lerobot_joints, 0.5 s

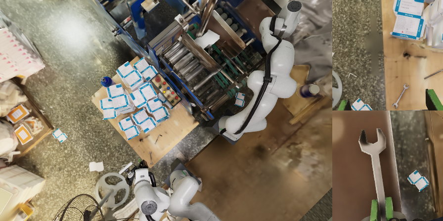R joints -42 25 -28 -93 -3 128 31, 255 -981 279, -13 -28 -95, -99 10 11, 11. L joints 5 -62 5 -159 2 125 11, 350 361 405, 46 1 -89, -3 -100 -3, 88. Camera 380 50 1466, 5 -6 -100, -74 -68 0
{"right_j1.pos": -42.0, "right_j2.pos": 25.1, "right_j3.pos": -28.0, "right_j4.pos": -93.0, "right_j5.pos": -2.6, "right_j6.pos": 127.6, "right_j7.pos": 31.0, "right_grip.pos": 12, "left_j1.pos": 5.3, "left_j2.pos": -61.8, "left_j3.pos": 4.8, "left_j4.pos": -159.4, "left_j5.pos": 1.6, "left_j6.pos": 125.2, "left_j7.pos": 11.3, "left_grip.pos": 100}

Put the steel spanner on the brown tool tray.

{"right_j1.pos": -43.1, "right_j2.pos": 27.5, "right_j3.pos": -27.4, "right_j4.pos": -93.7, "right_j5.pos": -1.4, "right_j6.pos": 131.0, "right_j7.pos": 30.3, "right_grip.pos": 4, "left_j1.pos": 5.3, "left_j2.pos": -61.8, "left_j3.pos": 4.8, "left_j4.pos": -159.4, "left_j5.pos": 1.6, "left_j6.pos": 125.2, "left_j7.pos": 11.3, "left_grip.pos": 100}
